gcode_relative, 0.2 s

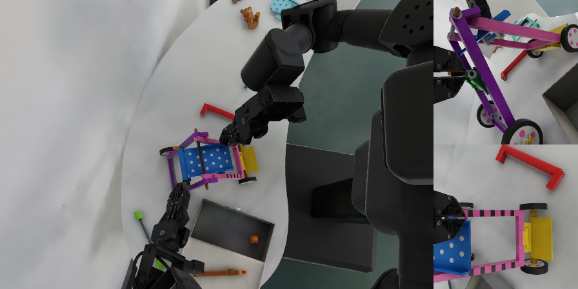R 345 -39 189, 41 20 -89, -40 92 2, 4. L 437 112 181, 6 -90 -44, 75 33 -57, 8. Camera 329 160 963, 5 -23 -97, -98 -21 0

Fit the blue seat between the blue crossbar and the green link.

T1 G91 G1 X0.8 Y-0.1 Z0.3 A-0.2 B0.2 C0.2 S0.0
T2 G91 G1 X0.0 Y0.0 Z0.0 A0.0 B-0.1 C0.1 S0.0
